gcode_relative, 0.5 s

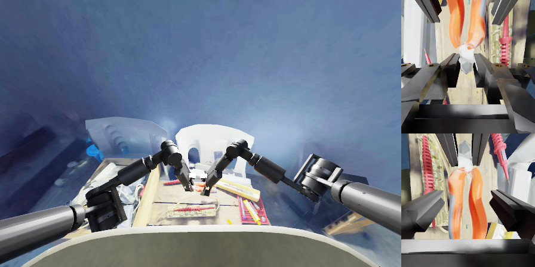R 494 -16 103, 3 37 -93, 100 -8 0, 69. L 497 48 105, -1 -25 -97, -100 5 0, 20. Base. Camera 115 -2 818, 78 -1 -63, -1 -100 0

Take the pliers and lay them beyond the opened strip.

T1 G91 G1 X-10.0 Y-19.7 Z39.6 A-1.2 B0.7 C-2.4 S69.5
T2 G91 G1 X0.0 Y0.0 Z0.0 A0.1 B0.1 C-0.1 S0.0
